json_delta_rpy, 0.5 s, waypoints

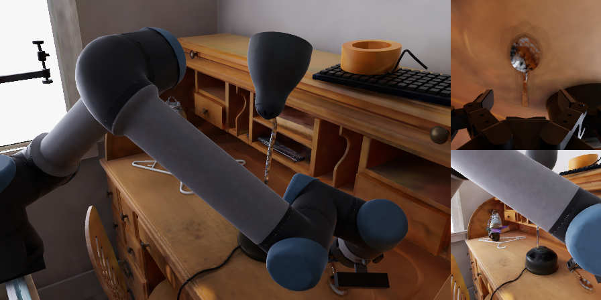R 628 -401 55, 34 52 -79, -84 55 0, 85. Camera 68 -836 622, 48 78 -41, 85 -52 0

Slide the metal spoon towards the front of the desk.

{"arm": {"position": {"x": 13.3, "y": 17.0, "z": -28.2}, "rotation": {"roll": -0.3, "pitch": 0.2, "yaw": -0.3}}}
